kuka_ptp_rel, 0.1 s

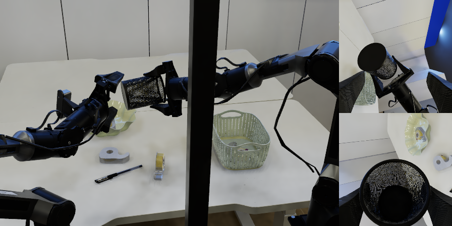R joints 50 94 -58 25 -13 74, 321 60 264, 68 67 -31, -30 -14 -95, 80. L joints -41 40 -11 -15 -31 -59, 223 162 304, 84 -54 9, -22 -19 96, 100. Camera -709 145 737, 88 -11 -47, -12 -99 0

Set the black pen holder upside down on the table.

R: PTP_REL {A1 0.77, A2 -0.49, A3 -0.18, A4 0.76, A5 -0.29, A6 2.75}
R: GRIP(68.9)
L: PTP_REL {A1 0.16, A2 0.08, A3 0.09, A4 0.45, A5 -0.11, A6 -0.35}
